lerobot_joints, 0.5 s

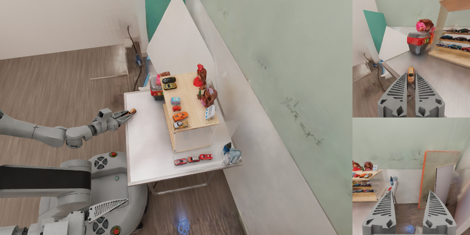R joints -127 4 9 -162 5 -17 5, 338 -274 313, 93 -4 -37, -3 -100 1, 119. L joints 92 -5 11 -99 -10 -12 43, 329 323 22, 68 56 -47, 64 -77 0, 25. Camera 482 -331 963, 11 52 -85, 98 -21 0
{"right_j1.pos": -127.4, "right_j2.pos": 4.1, "right_j3.pos": 8.7, "right_j4.pos": -162.4, "right_j5.pos": 5.1, "right_j6.pos": -16.7, "right_j7.pos": 5.1, "right_grip.pos": 99, "left_j1.pos": 91.6, "left_j2.pos": -4.9, "left_j3.pos": 10.8, "left_j4.pos": -98.9, "left_j5.pos": -9.5, "left_j6.pos": -12.0, "left_j7.pos": 43.0, "left_grip.pos": 21}

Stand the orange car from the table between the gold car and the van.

{"right_j1.pos": -127.4, "right_j2.pos": 4.1, "right_j3.pos": 8.7, "right_j4.pos": -162.4, "right_j5.pos": 5.1, "right_j6.pos": -16.7, "right_j7.pos": 5.1, "right_grip.pos": 99, "left_j1.pos": 94.6, "left_j2.pos": -4.6, "left_j3.pos": 11.4, "left_j4.pos": -107.5, "left_j5.pos": -9.1, "left_j6.pos": -6.5, "left_j7.pos": 44.2, "left_grip.pos": 10}
